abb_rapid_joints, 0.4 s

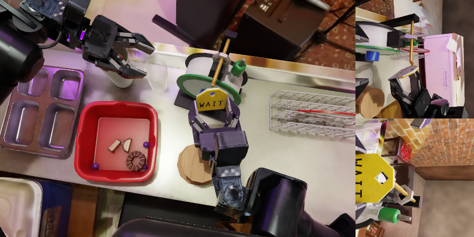R joints -6 -36 49 -149 -46 38 -64, 355 -21 251, 93 26 -28, 27 -96 1, 66. L joints -28 53 -22 -112 36 29 -74, 410 137 296, -9 -90 -43, -99 10 0, 51. Camera 183 25 802, 22 4 -97, 17 -99 0
T_ROB_R: MoveAbsJ [-5.6,-35.6,49.4,-149.1,-46.0,38.2,-63.7], vmax, fine, tool0;
T_ROB_R: g_MoveTo 66.1;
T_ROB_L: MoveAbsJ [-28.3,53.1,-22.4,-111.7,35.8,29.0,-74.4], vmax, fine, tool0;
T_ROB_L: g_MoveTo 51.4;

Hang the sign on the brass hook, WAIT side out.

T_ROB_R: MoveAbsJ [-7.1,-30.1,48.9,-146.4,-45.5,39.9,-67.4], vmax, fine, tool0;
T_ROB_R: g_MoveTo 59.8;
T_ROB_L: g_MoveTo 52.4;
